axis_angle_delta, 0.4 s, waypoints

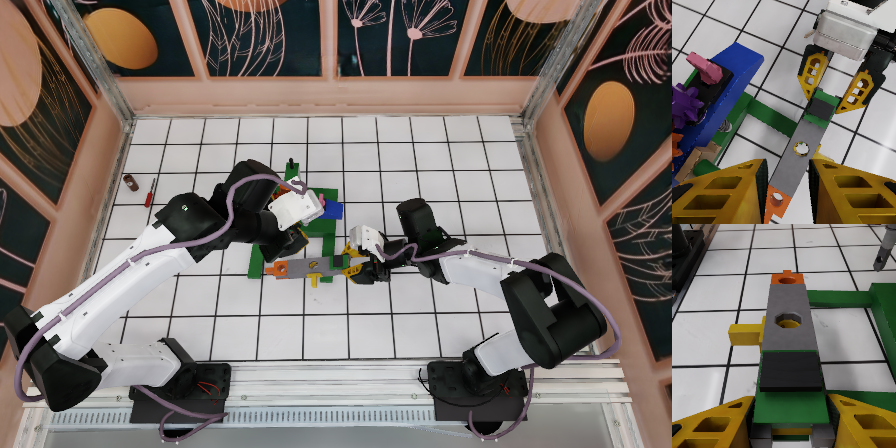R 220 -37 114, 1 90 -43, 100 -1 -1, 34. L 219 56 256, 33 -54 -78, -88 -46 -5, 21. Camera -167 -5 967, 49 -1 -87, -1 -100 1

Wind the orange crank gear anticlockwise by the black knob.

right position: 1.9 0.3 -1.7; rotation: 0.93 0.14 -0.34 4.4; gripper: 0.0
left position: 4.4 2.7 4.7; rotation: -0.39 -0.18 0.90 21.0; gripper: 2.2
